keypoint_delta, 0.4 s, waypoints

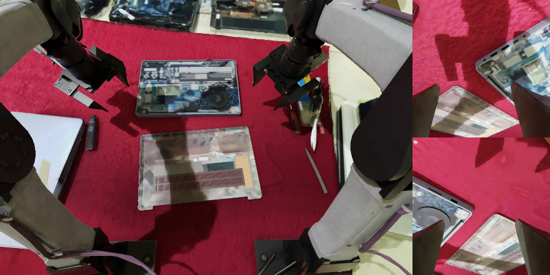R 178 466 340, 2 99 14, 58 10 -80, 87. L -246 465 330, -2 99 16, 53 -13 84, 87. Camera 554, 1 91 40, 100 -2 0

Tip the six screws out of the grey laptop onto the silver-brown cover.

R481547556529502505436500467 L495548554468505502563499469
